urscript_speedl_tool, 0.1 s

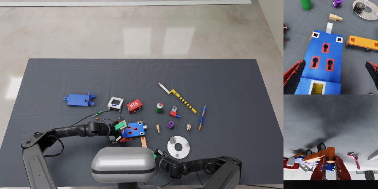R 53 1155 178, -57 71 41, -57 2 -82, 18. L -67 1116 312, 72 67 15, 31 -12 -94, 95. Camera 1208, 2 89 45, 100 -2 0

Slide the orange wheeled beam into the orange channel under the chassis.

speedl(in_tool([0.000, 0.000, 0.000, 0.00, 0.00, 0.00]), a=5) # right
rq_move(254) # right
speedl(in_tool([-0.014, -0.024, 0.008, 0.03, -0.08, 0.16]), a=5) # left
rq_move(4) # left
